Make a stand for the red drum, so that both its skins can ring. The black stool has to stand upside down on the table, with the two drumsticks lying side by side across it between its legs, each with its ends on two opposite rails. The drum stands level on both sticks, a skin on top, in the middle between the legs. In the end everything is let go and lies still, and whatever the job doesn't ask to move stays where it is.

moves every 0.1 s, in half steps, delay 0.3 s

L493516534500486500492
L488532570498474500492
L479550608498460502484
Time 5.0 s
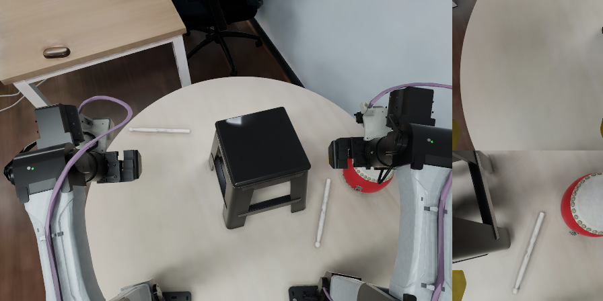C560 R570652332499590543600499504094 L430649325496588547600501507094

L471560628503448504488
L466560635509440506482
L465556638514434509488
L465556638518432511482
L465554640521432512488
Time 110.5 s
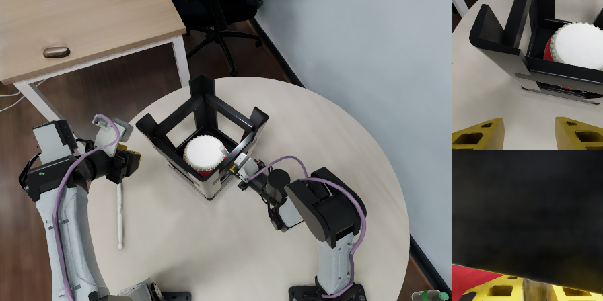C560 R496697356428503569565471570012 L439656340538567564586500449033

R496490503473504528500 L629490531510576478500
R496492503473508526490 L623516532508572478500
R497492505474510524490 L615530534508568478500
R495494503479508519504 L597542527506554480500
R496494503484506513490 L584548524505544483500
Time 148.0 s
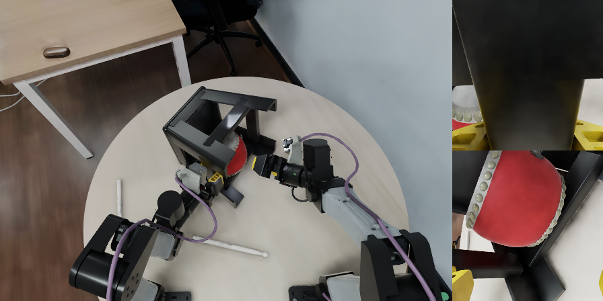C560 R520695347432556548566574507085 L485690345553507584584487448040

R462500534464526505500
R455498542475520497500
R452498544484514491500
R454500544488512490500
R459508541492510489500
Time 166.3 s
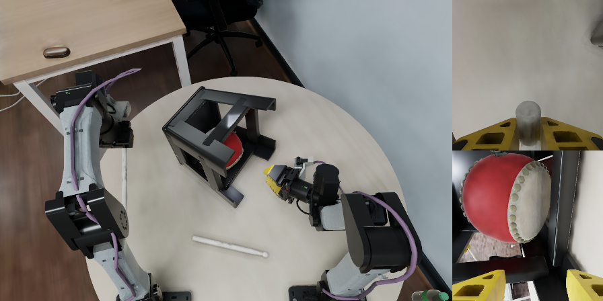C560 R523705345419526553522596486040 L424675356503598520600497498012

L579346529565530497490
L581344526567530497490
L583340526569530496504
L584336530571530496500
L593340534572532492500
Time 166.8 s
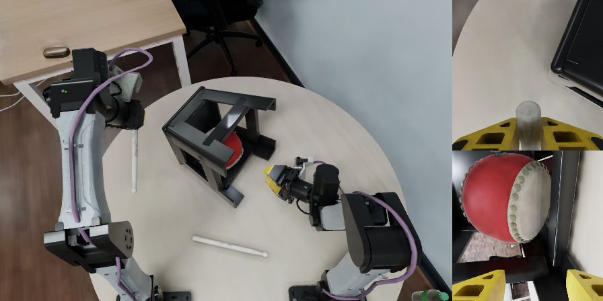C560 R523705345419526553522596486040 L439650361510586549598499482012

L597344535571532488490
L608358541570534482490
L615364546569534476504
L616390548561534469500
L612418547554532466500
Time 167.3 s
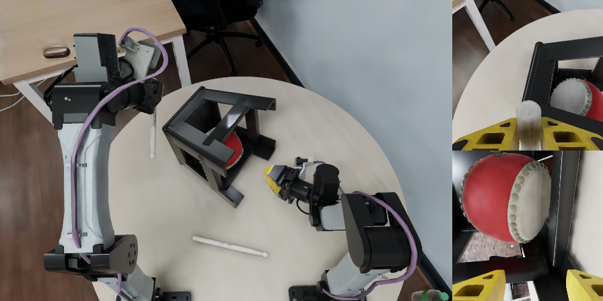C560 R523705345419526553522596486040 L456627366525564572593504465012

L588458539543524471490
L566480532538520474490
L537496519533512481490
L525526511523510485504
L514530509521506492500
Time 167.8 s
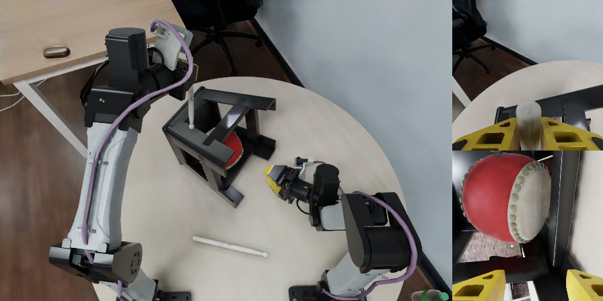C560 R523705345419526553522596486040 L476621375546541579586500449013

L507516505525506493500
L504492499529504494490
L504484497529504494490
L505472497529504494504
L506468499527504494500
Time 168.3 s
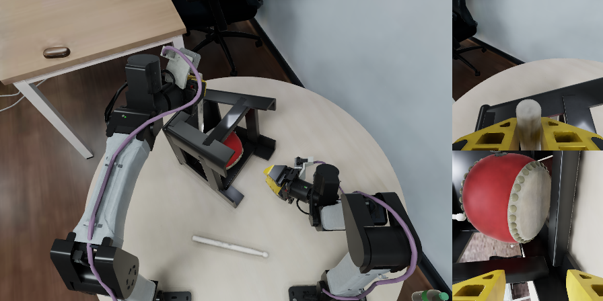C560 R523705345419526553522596486040 L479638377550540577585496447013

L505460497524504495490
L505454495522504496490
L505450493522504496504
L505454493520504496500
L505456493518504496490
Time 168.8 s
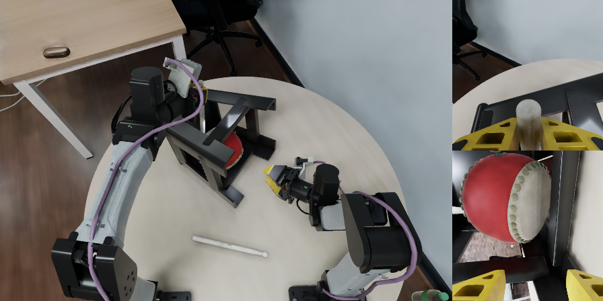C560 R523705345419526553522596486040 L480642378551536578584497446013

L505462493516504497490
L504474497512502498504
L502490500
L500502502500500500490
L498506502
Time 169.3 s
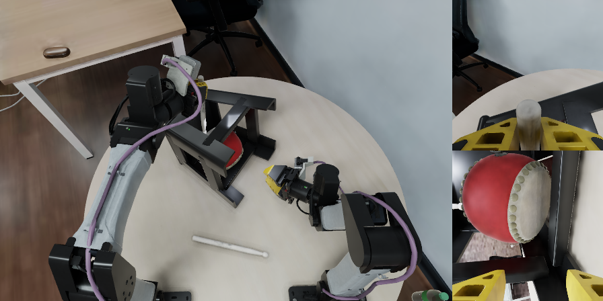C560 R523705345419526553522596486040 L480637377553530580583500445013

L498506502498500500504
L500506502
L500506502498500500490
L500506502
L500506502498500500504
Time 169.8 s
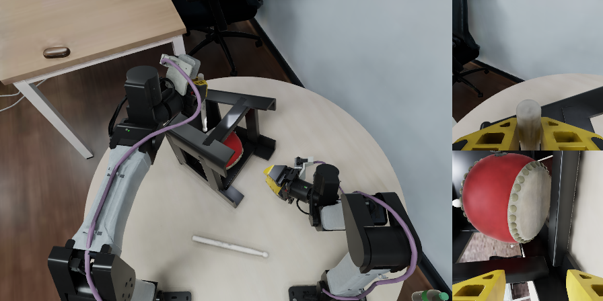C560 R523705345419526553522596486040 L480635377553527580583501444013

L498506502
L500506502498500500490
L500506502
L506520499502500498504
L511536496504500497500
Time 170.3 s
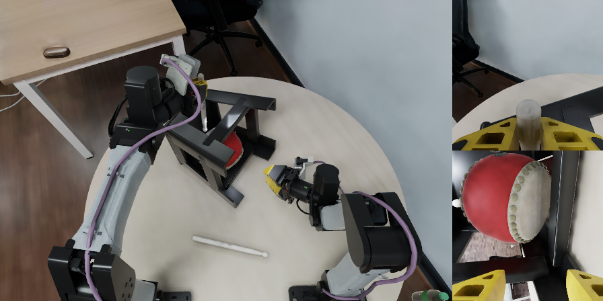C560 R523705345419526553522596486040 L480635377553527580583501444013

L518538490505498495490
L522516485509498494490
L525478483515498493504
L524468479511498494500
L513462485511496496500
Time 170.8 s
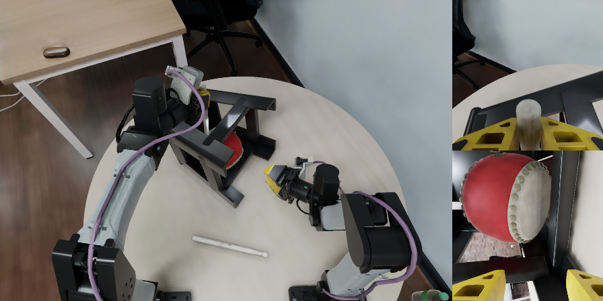C560 R523705345419526553522596486040 L482646376554530579583498444012

L504466489509494496490
L484474503510494500490
L470480514511494504504
L458486523512496508500
L447488531512496510500
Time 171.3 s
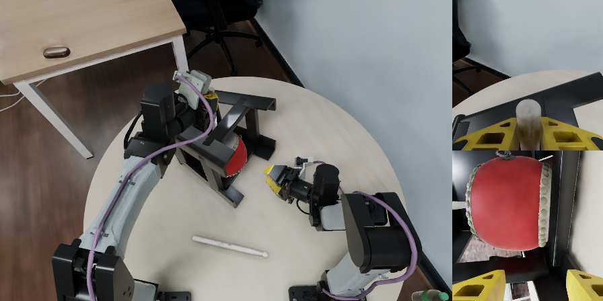C560 R523705345419526553522596486040 L487644374556527579582498443012

L457490529512498510490
L471488526512502510490
L487482517512504508504
L494476511513502505500
L496474509511502504490
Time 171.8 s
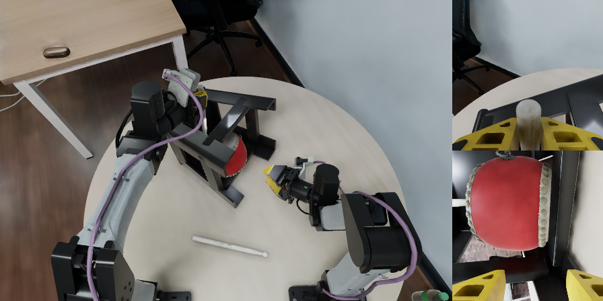C560 R523705345419526553522596486040 L479645377552527581584501446013

L498476509511500504490
L498478509509500502504
L496478509509500502500
L495480507509500502490
L497488507506500501490
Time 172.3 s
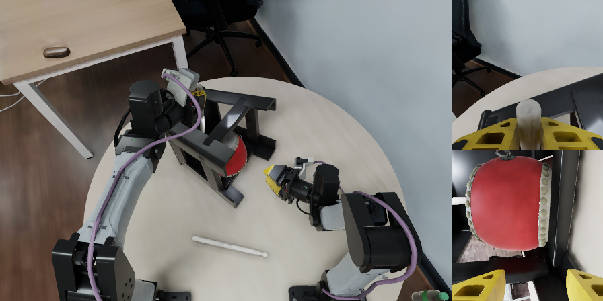C560 R523705345419526553522596486040 L478645378553527581583503445013

L497498505502500502504
hold
L498502500500500500490
hold
L500500498500500500504
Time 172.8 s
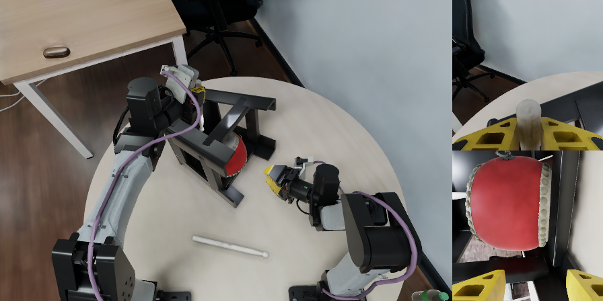C560 R523705345419526553522596486040 L478643379553524582583506445013

hold
L502500498498500500490
L500522498
L500542498500500500504
L499562496
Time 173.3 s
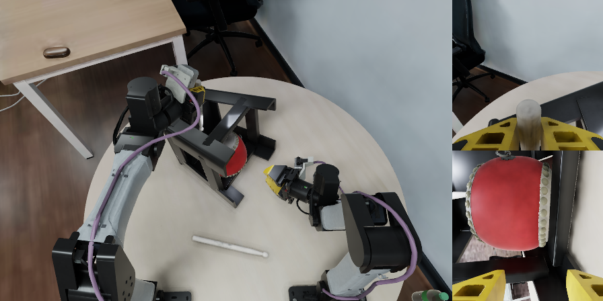C560 R523705345419526553522596486040 L478643379553524582583507445013

L501576494496500499490
L503562493
L507546494502500498504
L513534491501500496500
L518528488497500495490
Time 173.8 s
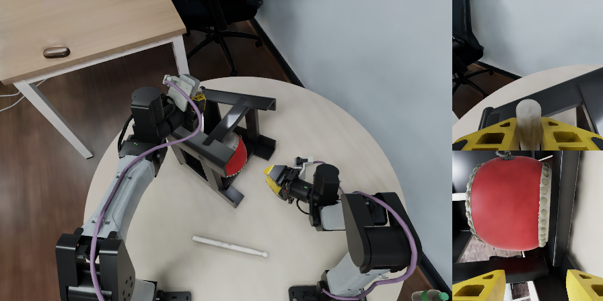C560 R523705345419526553522596486040 L478651378553525581583506445013

L523520485495500495490
L527514482494498493504
L527514480494498493500
L526514476492498491490
L531512471490500490490
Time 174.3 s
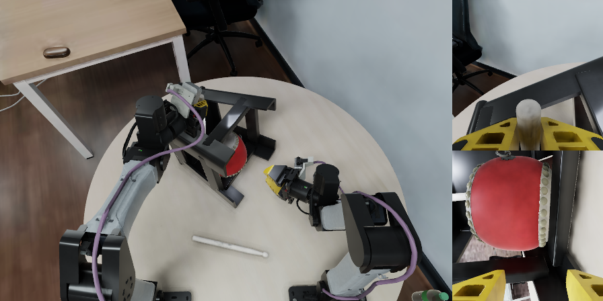C560 R523705345419526553522596486040 L479655378553523581583506444013

L536510466489502488504
L536512466487504488500
L536514466487504486500
L533516471485506487490
L529520472485506487490
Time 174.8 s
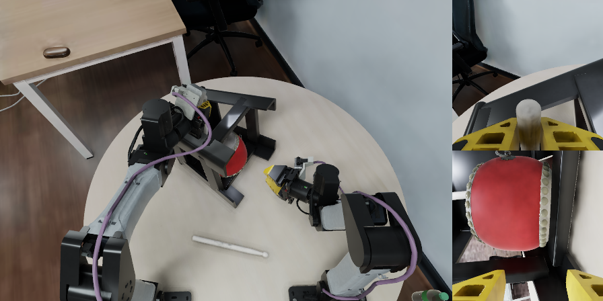C560 R523705345419526553522596486040 L481655377550522584585508447012

L529522474483508487504
L529522474483508487500
L529522474483508487500
L527522474483508487490
L522528479481508488490
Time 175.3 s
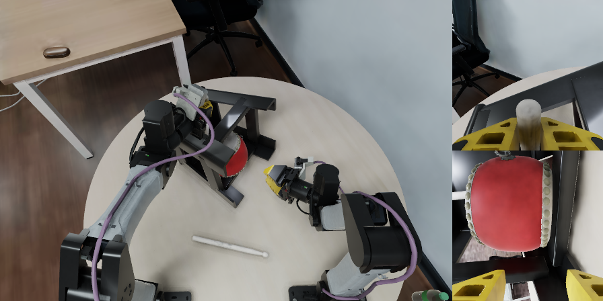C560 R523705345419526553522596486040 L482654376549521585585508449012

L518534486480506492504
L509536492483504495500
L500526498490502500500
L493512504498500502490
L490498510505498505490
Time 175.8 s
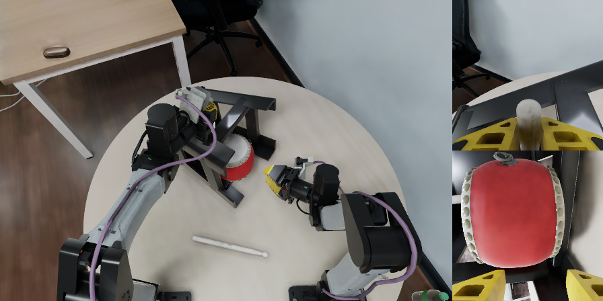C560 R523705345419526553522596486040 L486654373553521582584501446012

L485484517512494508504
L481478518516492509500
L483474518516492507500
L487472515516492507490
L489474515515494503490
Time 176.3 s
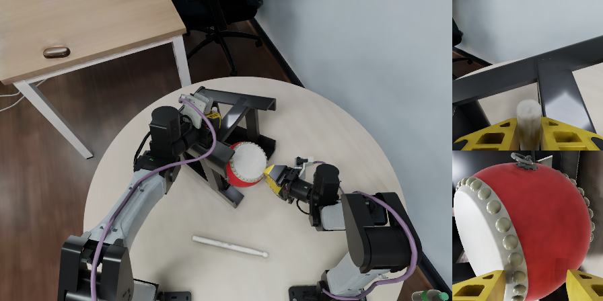C560 R523705345420527553522596486040 L488660371557528577581492443013

L492474512513496502504
L495480507508498500500
L497486505
L496492503502500500490
hold
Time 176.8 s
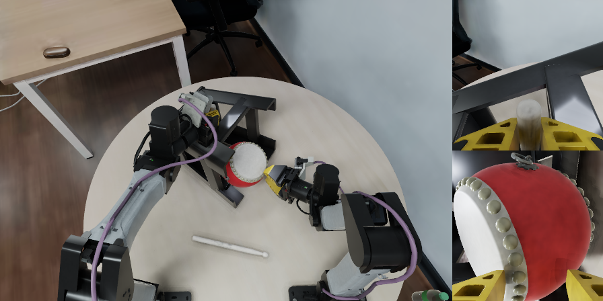C560 R523705345420527553522596486040 L487658372554525580583498444012

L498500500498500500504
hold
hold
L502506498498500500490
L502510498
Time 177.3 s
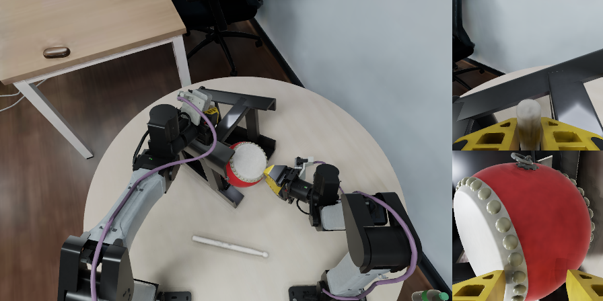C560 R523705345420527553522596486040 L486656373554523581583500445012

L502508498496500501504
L502508498
L502508498
L502506498498500500490
L502506498
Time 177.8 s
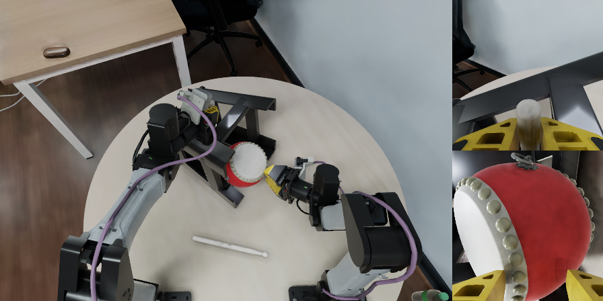C560 R523705345420527553522596486040 L486656373554523581583500445012

L502504498500500500504
L502504498
L496476501500500500490
L493450504
L491416506502500502504
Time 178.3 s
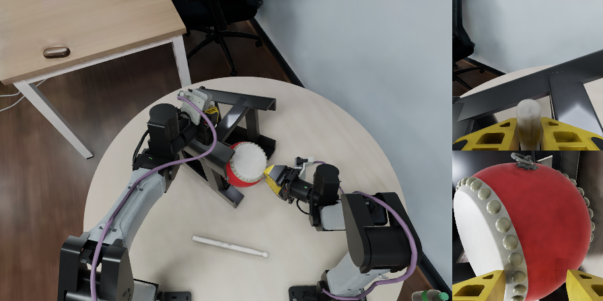C560 R523705345420527553522596486040 L486656373554524581583500445013

L486392509
L483384506502500502490
L482386502
L485386499495502503504
L488390500490504502500
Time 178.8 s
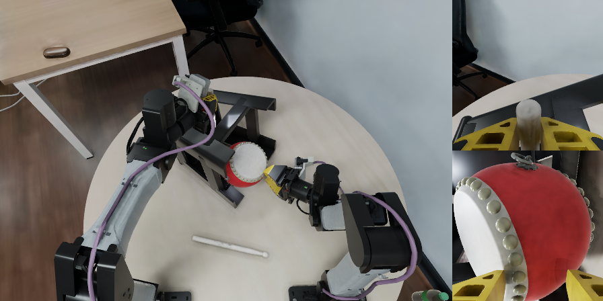C560 R523705345420527553522596486040 L485643375553522582584501445013

L476410495485500505490
L465430489479496508490
L438472474471488516504
L417504464464482524500
L393556456453474528490
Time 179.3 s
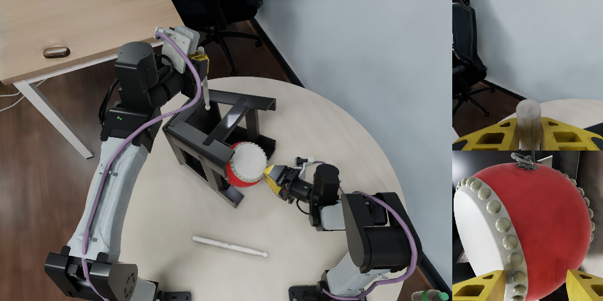C560 R523705345420527553522596486040 L482613377552518584584504447013

L383588454445470530490
L385626456436468525504
L390642459433470522500
L402652461432472516490
L407654464431474512490
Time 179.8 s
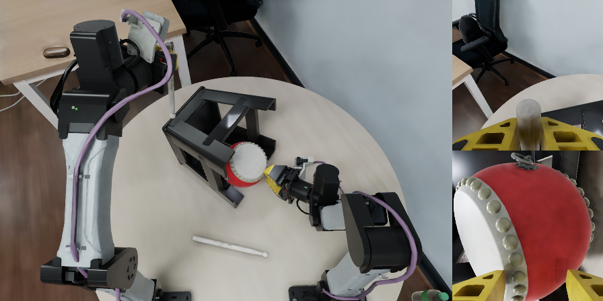C560 R523705345420527553522596486040 L464610371536538585591507459013

L416660466432474508504
L420664467432476506500
L423664465433476503490
L423656463435476501490
L425652460437476501504
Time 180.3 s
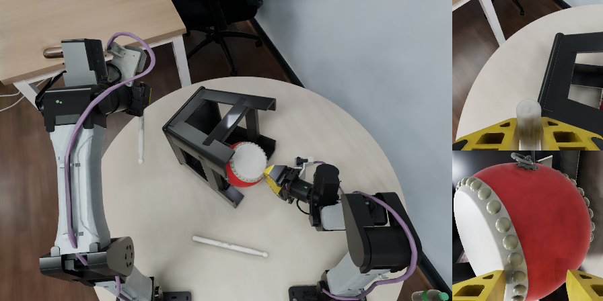C560 R523705345420527553522596486040 L444636365516571568597503474013

L428650457439476500500
L432650455441476500490
L431648451441476500490
L430644449441476500504
L432644446443474499500
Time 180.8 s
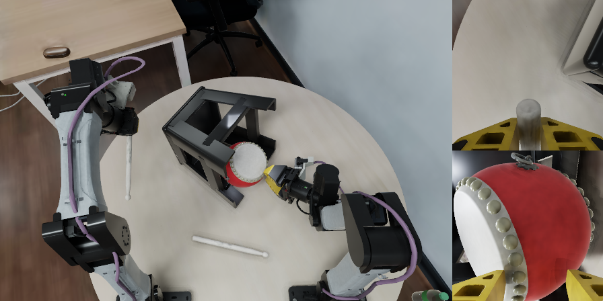C560 R523705345420527553522596486040 L429665360506592538599497490013

L435642440442474497490
L438638437442474497490
L440630437447474499504
L446624435449476500500
L459610441457480501490
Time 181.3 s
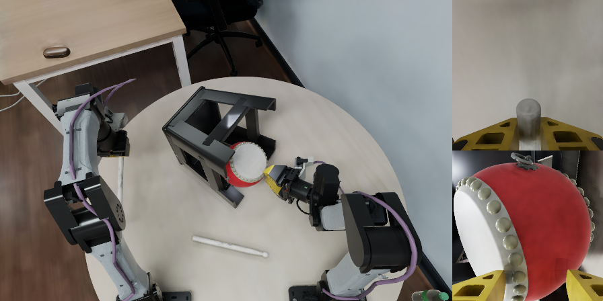C560 R523705345420527553522596486040 L415693354503600506600497504013

L467598450464482501490
L482582461473488499504
L491570467482490500500
L498554472485492499490
L501542475489492498490
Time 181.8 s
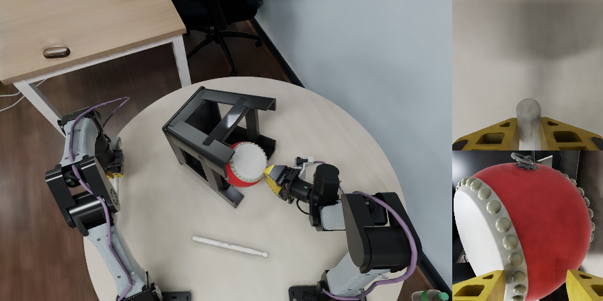C560 R523705345420527553522596486040 L405715348503599483599500516013

L500530478489494498504
L503526475489494498500
L503520473487494497490
L504518471487494497490
L505516473487494497504
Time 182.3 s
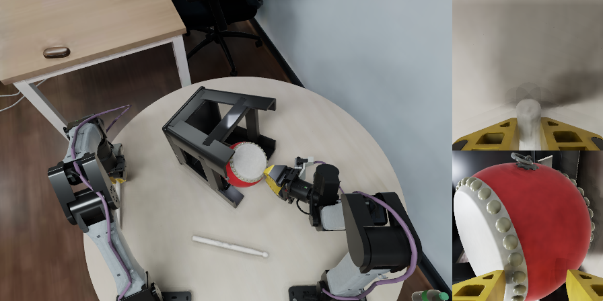C560 R523705345420527553522596486040 L404723347502598482599501517013

L505516473487494497500
L505516473487494497490
L505516473487494497490
L505514474489494496504
L504510481491496496500
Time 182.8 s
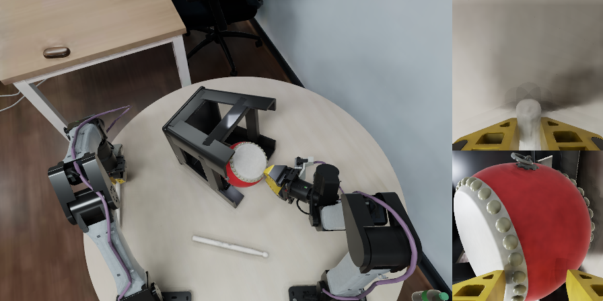C560 R523705345420527553522596486040 L404723347502598481599501517013

L504502489495498497490
L504502489
L504502489495498497504
L504502491
L504502491495500497490
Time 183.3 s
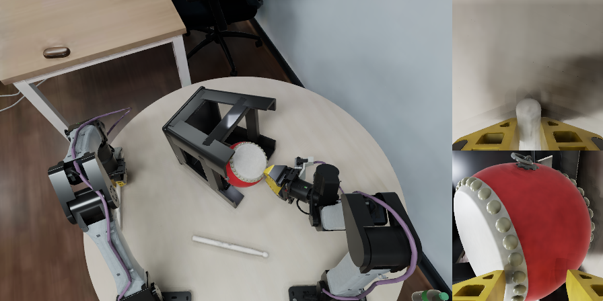C560 R523705345420527553522596486040 L404725345503598478598501519013

L504502491
L503502493496500499504
L503502495
L504502497498502498490
L502502498
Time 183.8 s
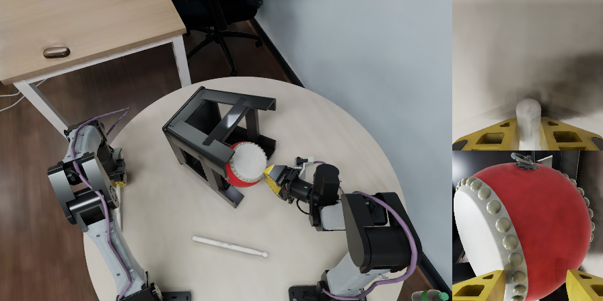C560 R523705345420527553522596486040 L404725344504597478598501520013

L502502498500502500504
hold
L500502500500500500490
hold
L500502500500500500521
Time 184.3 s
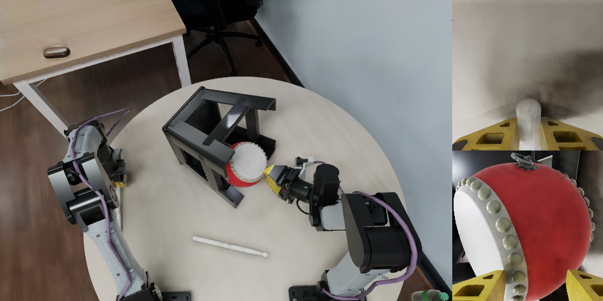C560 R523705345420527553522596486040 L405725344504597477598501520013

L500502500500500500521
L500500502500500500516
L498498509
L498498509
L498498509
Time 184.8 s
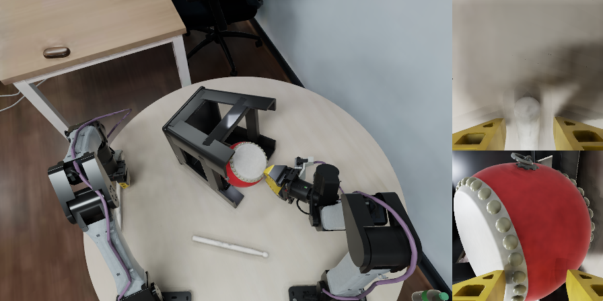C560 R523705345420527553522596486040 L405725343505597475598500520031

L500474508511500502500
L502450508517500503500
L514428507531502502505
L523406512547504503505
L540396525569508500512
L551396541584512499510
L566414546593518493514
L578428553596520493510
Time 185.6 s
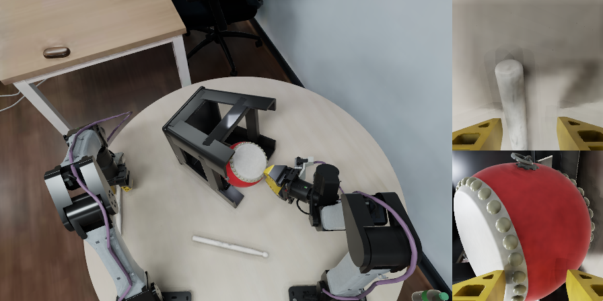C560 R523705345420527553522596486040 L409721338506598481598497520038

L585434556600524490515
L588430564602526489510
L587422566606526491514
L588416564608526490510
L594410559610528488506
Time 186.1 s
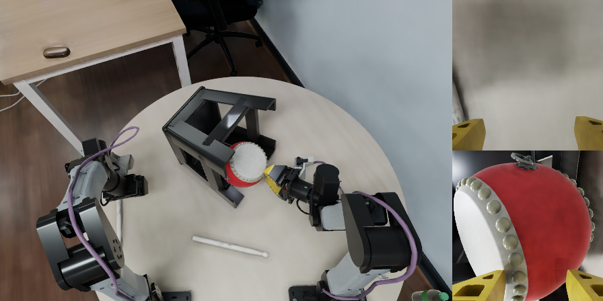C560 R523705345420527553522596486040 L424714334515597520598483510062

L593400557610528488500
L599390553610528488500
L604380548611530486500
L611372545609530486500
L617364542609528484500
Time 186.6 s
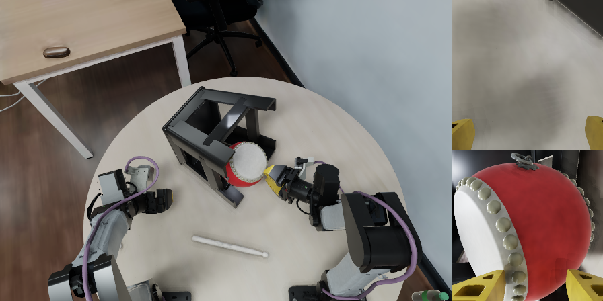C560 R523705345420527553522596486040 L443712333529576558596474487074

L614356540603522485500
L608352537599516484500
L584360534587506484500
L563366530578500484500
L539374529568494484500
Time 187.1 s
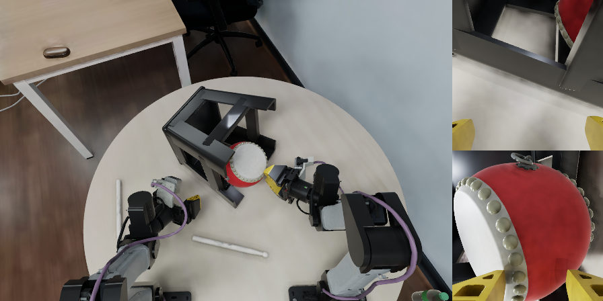C560 R523705345420527553522596486040 L467708333549544575587476458074

L523382524558492484500
L510396520548492486500
L503408516540494488500
L500422512533496491500
L502430508529498492500
